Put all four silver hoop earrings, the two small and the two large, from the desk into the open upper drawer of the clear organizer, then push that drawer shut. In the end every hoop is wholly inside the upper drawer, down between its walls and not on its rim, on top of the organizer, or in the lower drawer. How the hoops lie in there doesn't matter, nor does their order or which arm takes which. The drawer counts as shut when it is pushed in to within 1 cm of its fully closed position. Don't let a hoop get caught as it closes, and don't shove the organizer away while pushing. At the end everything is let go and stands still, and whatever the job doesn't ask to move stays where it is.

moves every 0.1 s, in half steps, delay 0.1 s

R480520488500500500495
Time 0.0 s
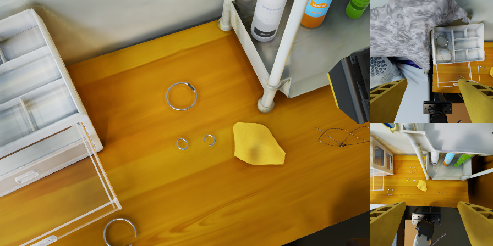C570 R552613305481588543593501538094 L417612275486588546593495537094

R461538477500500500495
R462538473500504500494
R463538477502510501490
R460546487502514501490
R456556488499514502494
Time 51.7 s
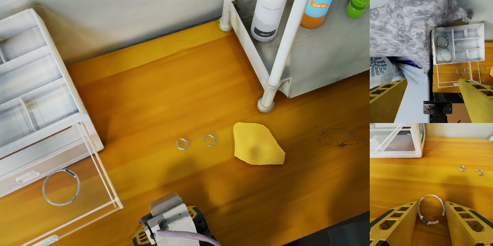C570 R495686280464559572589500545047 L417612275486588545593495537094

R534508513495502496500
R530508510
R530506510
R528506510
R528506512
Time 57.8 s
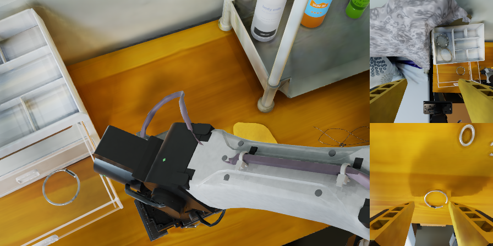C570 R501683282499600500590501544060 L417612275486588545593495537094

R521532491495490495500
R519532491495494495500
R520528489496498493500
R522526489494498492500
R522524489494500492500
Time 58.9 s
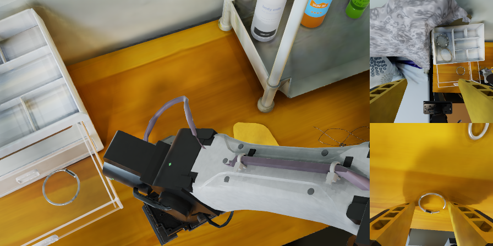C570 R503687281500600499588500547059 L417612275486588545593495537094

R504506495
R504506495
R504506495
R503506497
R505506497
R503506497
R503506497
R505506497
R505506497
R503506497499498498495
R505506497499498498495
R505506497499500498490
R505506495499500498490
R505506495499500498490
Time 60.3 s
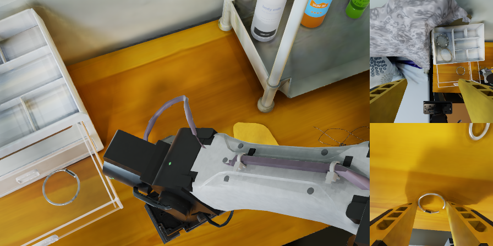C570 R503687281500600499588501547048 L417612275486588545593495537094

R505506495499500498490
R505506495499500498495
R505506495499500498495
R505494495499500498495
R505482495499500498505
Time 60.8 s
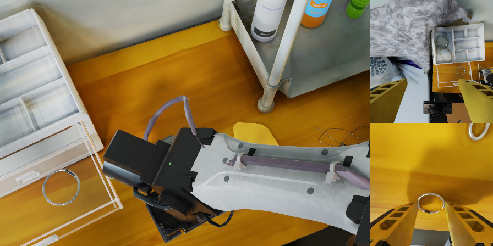C570 R503687281500600499588501547047 L417612275486588545593495537094

R501462496
R499442498
R482444505504500507500
R463448515508500517500
R465458515508500517500
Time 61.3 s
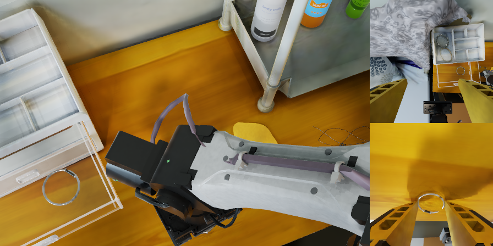C570 R507684279507600495588496547047 L417612275486588545593495537094

R470462512506500514500
R470462512506500514500
R470462512506500514500
R475470510506500514500
R486482505504500507500
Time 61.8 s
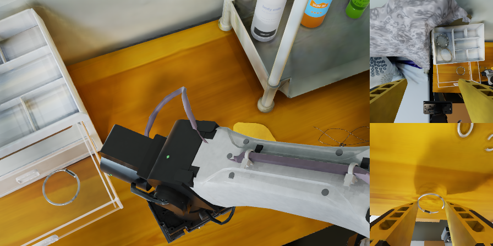C570 R504680281502600498588499547047 L417612275486588545593495537094

R496492501
hold
hold
hold
R499462496502500501500
R499424489505500504500
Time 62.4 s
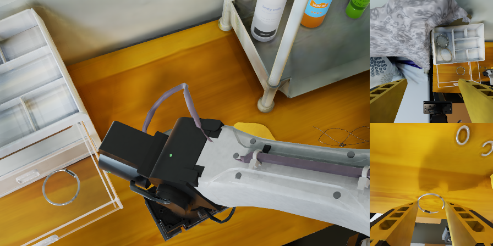C570 R505678281503600497588499547047 L417612275486588545593495537094

R474390489512502509500
R456378488517504513500
R432390492522506512500
R421402495524508511500
R415432506523510508500
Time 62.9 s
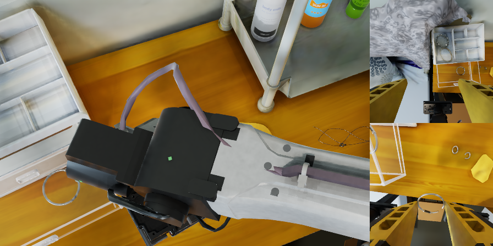C570 R495652277493600506587503549047 L417612275486588545593495537094

R419466517520510503500
R425486523519510499500
R452498518514508495500
R449506521513506497500
R438512529513506497500
